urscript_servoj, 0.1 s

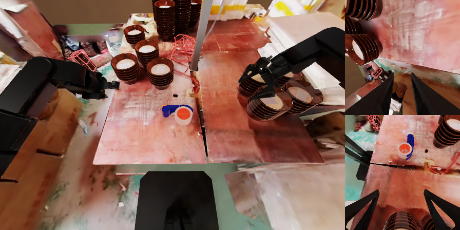R joints -59 48 56 -63 -31 89 15, 556 -284 229, -9 60 -79, 99 14 0, 99. L joints 33 -47 -27 91 20 -69 -62, 568 329 196, 41 -1 -91, -91 1 -41, 38. Torso joints 20. Base. Camera 217 28 599, 50 0 -87, 0 -100 0
servoj([-1.0379, 0.8410, 0.9833, -1.0911, -0.5346, 1.5579, 0.2651]) # right
rq_move(2) # right
servoj([0.5822, -0.8157, -0.4668, 1.5872, 0.3527, -1.2081, -1.0785]) # left
rq_move(159) # left
set_torso([0.020])
set_base([0.000, 0.000, 0.0000])

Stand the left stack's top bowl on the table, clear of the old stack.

rq_move(158) # left
set_base([0.010, 0.000, 0.0000])
